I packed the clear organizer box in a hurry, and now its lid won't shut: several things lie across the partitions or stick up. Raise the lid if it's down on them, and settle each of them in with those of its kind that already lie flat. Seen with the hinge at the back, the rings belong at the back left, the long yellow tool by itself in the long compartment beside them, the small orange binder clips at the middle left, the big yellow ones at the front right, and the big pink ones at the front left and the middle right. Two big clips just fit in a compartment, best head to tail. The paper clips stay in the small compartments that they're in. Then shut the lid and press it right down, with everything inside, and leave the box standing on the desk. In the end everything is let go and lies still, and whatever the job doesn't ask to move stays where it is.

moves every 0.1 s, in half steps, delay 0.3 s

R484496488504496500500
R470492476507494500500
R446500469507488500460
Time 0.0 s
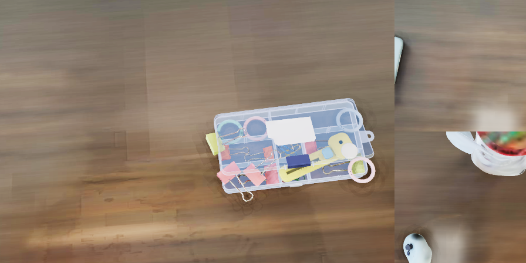C569 R586603322493590542600504509094 L411599309497588548600499507094

R431504467507486500460
R436510475504488500477
R439516478503490502495
R436520479502490504500
R436518475502490504500
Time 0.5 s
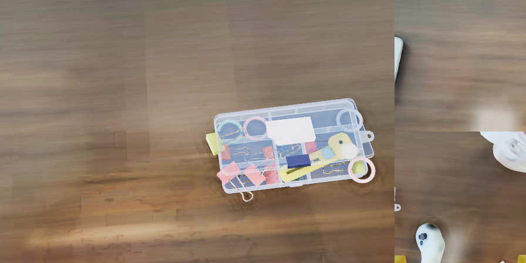C569 R578605318490590542598504517055 L411599309497588548600499507094

R434516474502492504500
R432516474502492504500
R437516477502492504500
R436520479502492504500
R433522480502492504500
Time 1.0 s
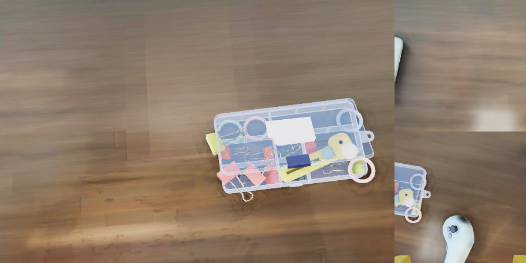C569 R562611312483591538595504531051 L411599309497588548600499507094

R434522478501492503500
R435524481499492502500
R432530482499492502500
R428538484496492500500
R433538484498494499500
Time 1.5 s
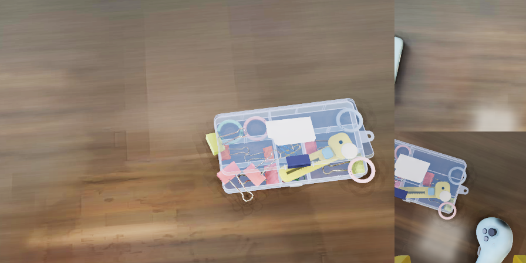C569 R547617307478591534590506543051 L411599309497588548600499507094

R440532488500494500500
R451524493503496499500
R467514497
R475516504505502499500
R479516509507502500500
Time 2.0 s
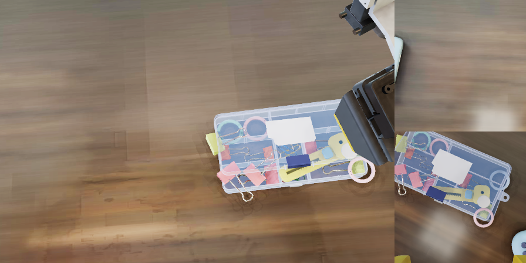C569 R533624303475592530585506552051 L411599309497588548600499507094

R482518511506502497500
R485516510505502496500
R485514510506502497500
R489508507
R492508507
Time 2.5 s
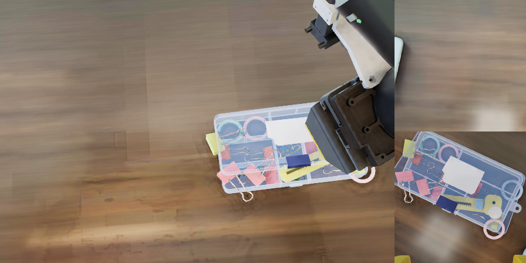C569 R528627303476592532584504554051 L411599309497588548600499507094

R490510510505502499500
R488512509
R490510506
R494504503
R494500503
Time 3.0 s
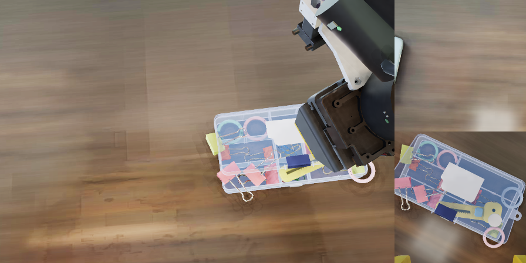C569 R526630304477591534584501554051 L411599309497588548600499507094

R494500503
R494500503
R494500503
R494500503
R494500503
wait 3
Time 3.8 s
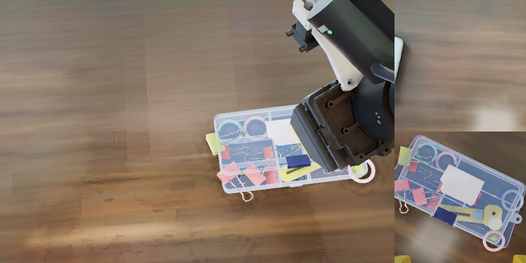C569 R526630305477591534584500554051 L411599309497588548600499507094

hold
hold
R499510497505496496500
R498520496507494492500
R499542495512486484500
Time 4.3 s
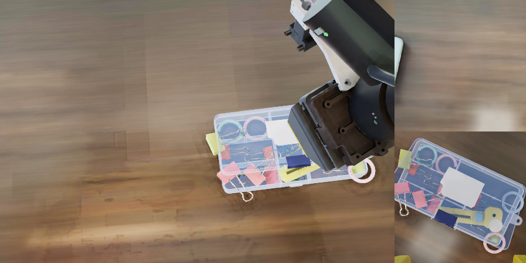C569 R525630305478591535584500554051 L411599309497588548600499507094

R499560495517480478500
R502546497522446462500
R507522500525412449500
R506500506528386443500
R504496505530372439500
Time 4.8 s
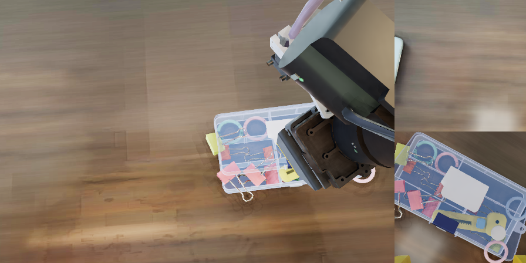C569 R524638304481590539580491560051 L411599309497588548600499507094

R498526499528394443500
R494552494526422450500
R501546494517452463500
R506546497514468469500
R499538502516476477500
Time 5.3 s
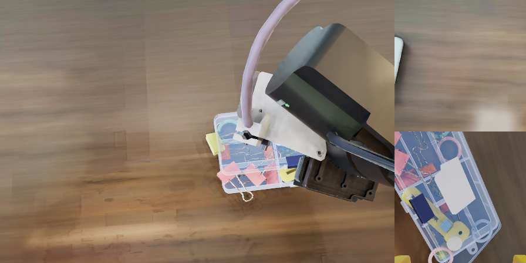C569 R523642304484589543524462589051 L411599309497588548600499507094

R498544499516480477500
R504530500511486481500
R503522502509490484500
R500518504511490488500
R496520502509490489500
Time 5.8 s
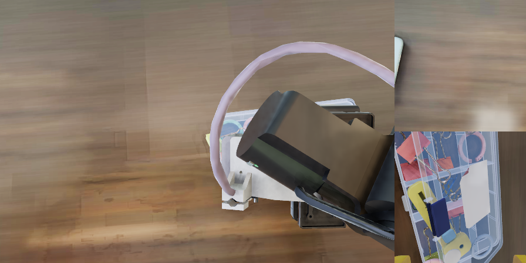C569 R522653302490587548500452588051 L411599309497588548600499507094

R502520501507492488500
R499516502508494491500
R499510502507494492500
R501510503507494492500
R498512503507494492500
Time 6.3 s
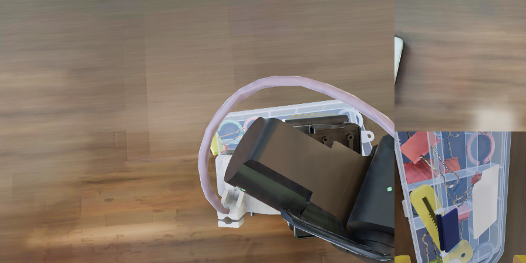C569 R522657302493585552494447585051 L411599309497588548600499507094

R498512503504494493500
R501508503503496495500
R502502501503496495500
hold
hold
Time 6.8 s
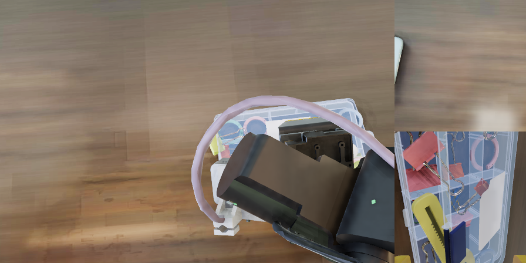C569 R521660302494583555491445583051 L411599309497588548600499507094

hold
hold
R504504509499500497500
R505506515
R503510523
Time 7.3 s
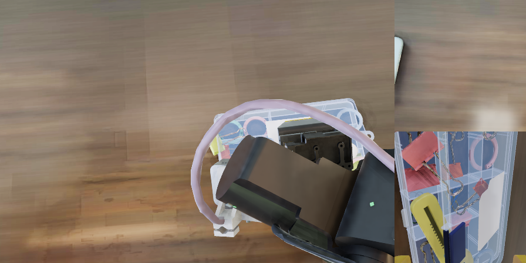C569 R521660303494583556490444582051 L411599309497588548600499507094

R501514526500504500500
R493504535499504502500
R482488543501504505500
R481464549496502507500
R477446552492502507500
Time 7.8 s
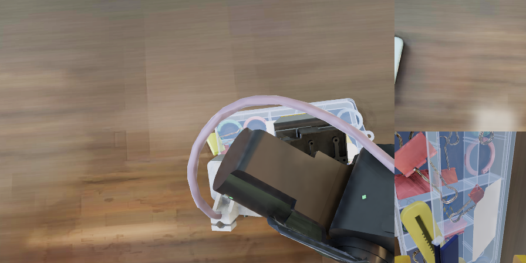C569 R520662305495582556489443582051 L411599309497588548600499507094

R481440556478500506500
R480444558469498505500
R477448563464498507500
R475454564460496509500
R474466566457494510500
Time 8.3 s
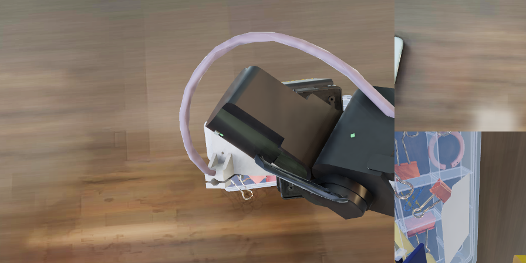C569 R520657314500586551490449586051 L411599309497588548600499507094

R473474567457494510500
R473484567457494510500
R472492569456494512500
R474500568461496512500
R474506568467496513500
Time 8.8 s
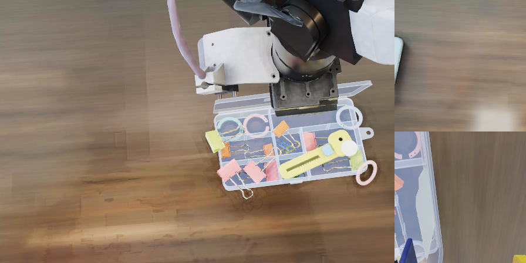C569 R520651327505596526491475596051 L411599309497588548600499507094

R478502545479498513500
R481506540488498514500
R485504533492498514500
R488506537493500512500
R494504527492500509500
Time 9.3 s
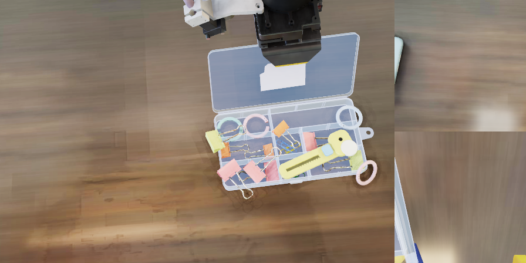C569 R517654340506600504490497599051 L411599309497588548600499507094

R496504523495502509500
R495502520497502510500
R495500520497502510500
R496502511495502509500
R495502504493500508500
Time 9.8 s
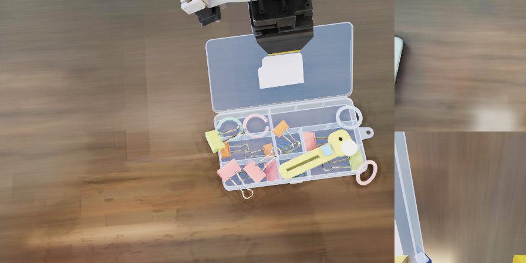C569 R516657344505600502489499599051 L411599309497588548600499507094

R495504497493500508500
R494506494493500508500
R495504493493500505500
R498504492493500505500
R499504495493500505500
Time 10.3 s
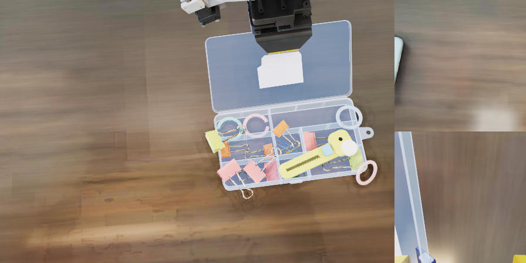C569 R516659345505600501489499599051 L411599309497588548600499507094

R499504495493502505500
R499504495493502505500
R498504496493502505500
R498504496494502506500
R498504496494502506500
R499502495493502505500
R499502495493502505500
R498502496494502506500
R497502498494502506500
R499502495494502506500
R498502496494502506500
R496484500496502507500
R492466507498502511500
R495438493504504514500
R501420478509508517500
R511414449511516520500
R513404434518522524500
R506416437516524525500
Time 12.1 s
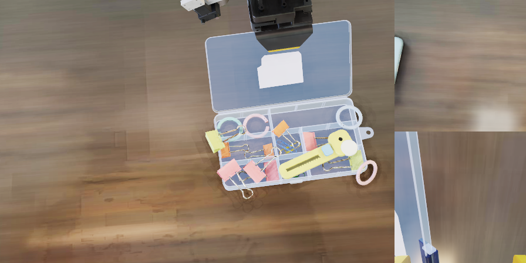C569 R516657344505600501489500599051 L411599309497588548600499507094

R508430433514526524500
R513444429512528523500
R513448429510526522500
R505454455504564525500
R499466481495604529500
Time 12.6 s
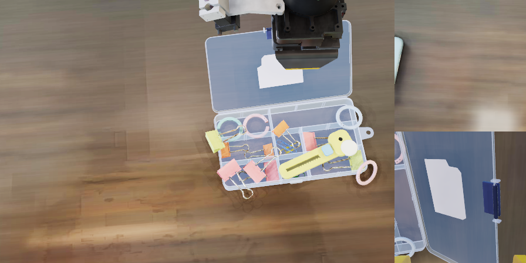C569 R520645333496599512499488599051 L411599309497588548600499507094

R499482495486634531500
R498486496484648535500
R505472471492618534500
R513458445502586533500
R515444435508556530500
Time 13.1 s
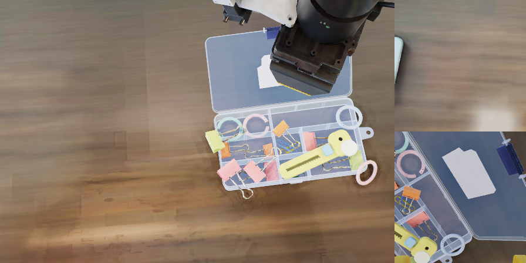C569 R521641326492598516538488592051 L411599309497588548600499507094

R515432435514542531500
R517440434514538529500
R520450438511532525500
R515456442512530523500
R513462450513528521500
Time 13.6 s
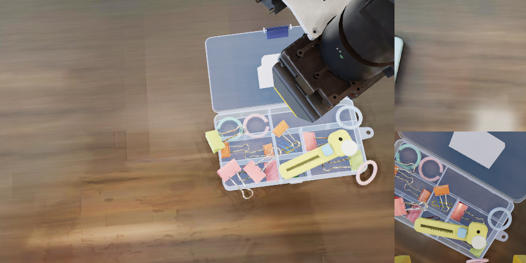C569 R524636315485596523580498559051 L411599309497588548600499507094

R510472462511524518500
R504490486507520511500
R496506502504516505500
R493516505503510499500
R493516505503508499500
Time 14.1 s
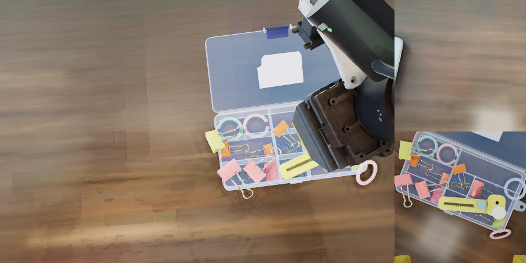C569 R526630304478592533587503549051 L411599309497588548600499507094

R494518506501506498500
R495512504501506498500
R494512506
R492510507503504499500
R493510508
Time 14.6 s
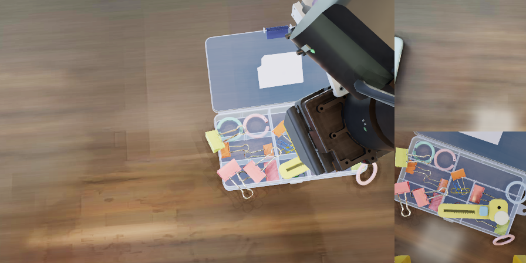C569 R525633304481591536589501546051 L411599309497588548600499507094

R495506504
hold
hold
hold
R495496513501502503500
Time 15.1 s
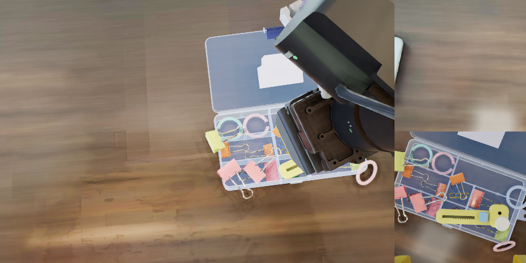C569 R524635305482591537589499546051 L411599309497588548600499507094

R490496525498500503500
R487516534489492498476
R483530541481482496476
R476538542477474496488
R474542538474468497500
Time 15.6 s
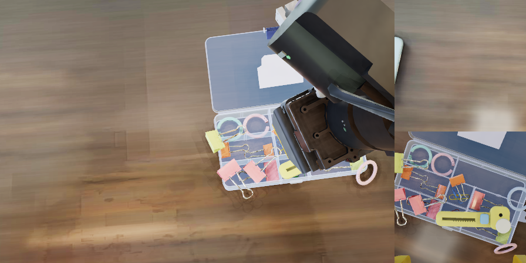C569 R523637307484592536589498545044 L411599309497588548600499507094

R472542537472464500500
R472544537471464502500
R470542536476466502500
R469538530482468503500
R476520521488476505500
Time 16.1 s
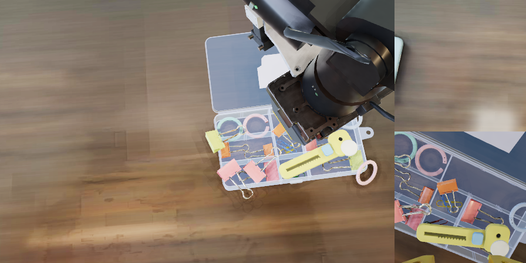C569 R522649313490598520584497554026 L411599309497588548600499507094

R481514512494482506500
R484510507497488505500
R486514504498490503500
R489520498497492501500
R492520498497492501500
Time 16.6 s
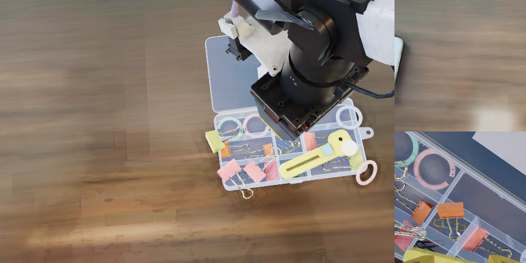C569 R519660317493600506574501567026 L411599309497588548600499507094

R495520493497492498500
R497516489497492498500
R495516493498494499500
R497518498499494497500
R496520500499494497500
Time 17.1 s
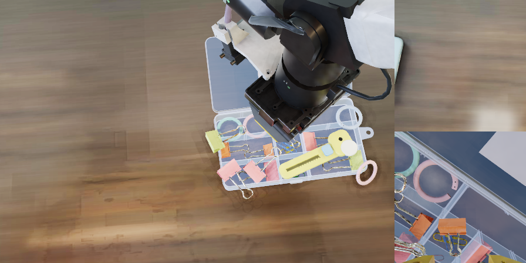C569 R518663318493600506573501569026 L411599309497588548600499507094

R498516499
R499508497
R499504497
R499504497
R499504497
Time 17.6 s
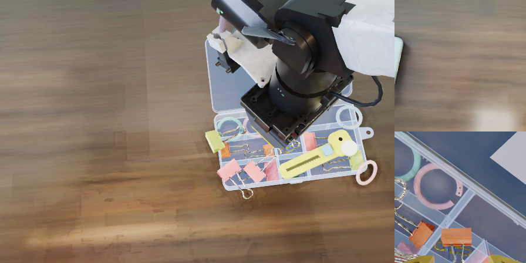C569 R517666317494600506572500570026 L411599309497588548600499507094

hold
hold
hold
hold
hold
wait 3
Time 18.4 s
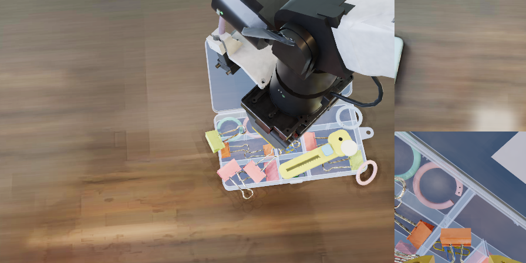C569 R518666317494600506571500571026 L411599309497588548600499507094

hold
R498508499
R497514501
R498518499
R498518499
R497516498
